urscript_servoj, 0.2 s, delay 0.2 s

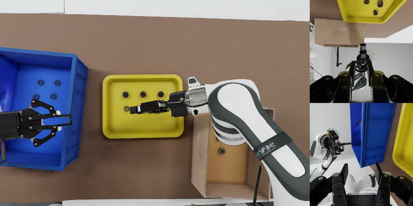R joints 12 9 12 -118 85 115 -31, 483 35 233, -13 95 -30, 0 -30 -95, 55. L joints -3 -17 3 -139 -71 102 -60, 454 237 265, 9 -92 -37, 99 11 -1, 23. Camera 457 2 862, 8 -4 -100, 0 -100 4
servoj([0.2166, 0.1503, 0.2037, -2.0539, 1.4768, 2.0158, -0.5456]) # right
rq_move(96) # right
servoj([-0.0599, -0.3039, 0.0499, -2.4333, -1.2364, 1.7828, -1.0438]) # left
rq_move(189) # left

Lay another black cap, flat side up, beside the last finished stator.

servoj([0.1805, 0.1868, 0.2203, -2.0451, 1.7304, 1.8425, -0.7020]) # right
rq_move(98) # right
servoj([-0.1630, -0.1804, 0.0424, -2.4366, -1.6047, 1.7018, -0.8713]) # left
rq_move(255) # left
